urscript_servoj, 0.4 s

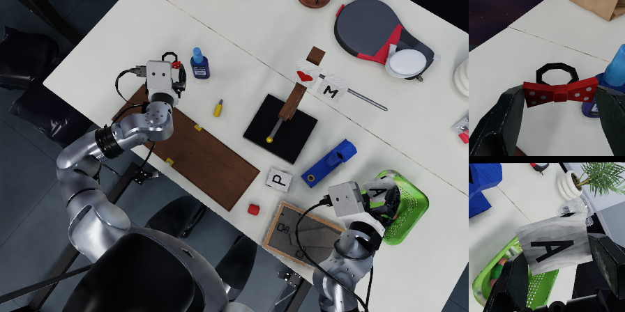R joints -36 -80 21 -32 7 53 20, 362 -231 196, 89 -3 -45, 41 -36 84, 56. L joints -24 60 -15 -19 -79 23 70, 347 301 129, 77 54 -34, 56 -83 -5, 54. Camera 137 -44 833, 18 13 -98, 59 -81 0
servoj([-0.6267, -1.4023, 0.3750, -0.5525, 0.1270, 0.9242, 0.3555]) # right
rq_move(81) # right
servoj([-0.4151, 1.0529, -0.2691, -0.3238, -1.3732, 0.3953, 1.2258]) # left
rq_move(88) # left

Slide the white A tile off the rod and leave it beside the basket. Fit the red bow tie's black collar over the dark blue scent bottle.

servoj([-0.3511, -1.3855, 0.0829, -0.5936, 0.4565, 1.3313, 0.4927]) # right
rq_move(113) # right
servoj([-0.5857, 0.9693, -0.3698, -0.2307, -1.1726, 0.3867, 1.0509]) # left
rq_move(214) # left
